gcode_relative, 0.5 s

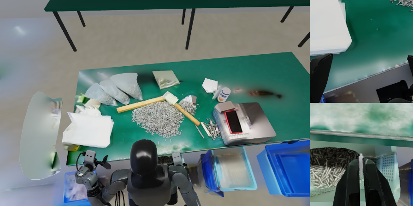R 137 -164 19, 69 8 -72, 12 -99 0, 3. L 153 286 183, 76 -29 -58, -32 -95 5, 82. Camera -132 -34 1167, 53 -2 -85, -6 -100 -2

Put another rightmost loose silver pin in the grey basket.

T1 G91 G1 X-0.2 Y0.0 Z-0.4 A0.0 B0.0 C0.0 S21.5
